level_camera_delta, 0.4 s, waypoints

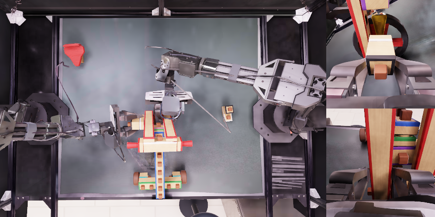R 21 711 -14, -1 55 -83, -100 -5 -2, 31. L -78 778 -12, 92 37 16, -2 43 -90, 31. Camera 846, 1 100 4, 100 -1 0

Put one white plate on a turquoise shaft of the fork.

R500509502501501498469 L490505497500501498469
